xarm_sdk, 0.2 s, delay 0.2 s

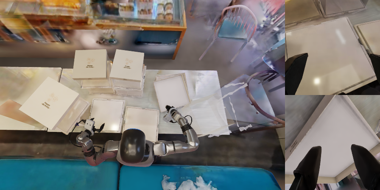R 294 -238 118, 54 16 -83, 41 81 42, 40. L 164 271 201, 75 -34 -57, -39 -92 4, 82. Camera 16 -30 1150, 35 0 -94, 2 -100 1
right.set_servo_cartesian([294.3, -237.7, 117.6, 153.0, 21.6, 142.3])
right.set_gripper_position(419)
left.set_servo_cartesian([164.4, 271.0, 200.6, 175.5, -55.4, -19.2])
left.set_gripper_position(850)

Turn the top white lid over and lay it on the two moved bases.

right.set_servo_cartesian([306.5, -270.5, 107.6, 158.0, 19.1, 118.7])
right.set_gripper_position(416)
left.set_servo_cartesian([164.4, 271.1, 200.7, 175.6, -55.4, -19.3])
